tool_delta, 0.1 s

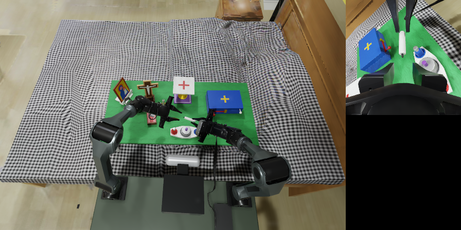R 118 906 455, -66 49 56, -31 50 -81, 12. L 40 912 487, 82 57 4, -32 52 -79, 32. Camera 1347, 1 88 47, 100 -2 0

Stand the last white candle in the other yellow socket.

R499501500500500499493 L530497495501511499501
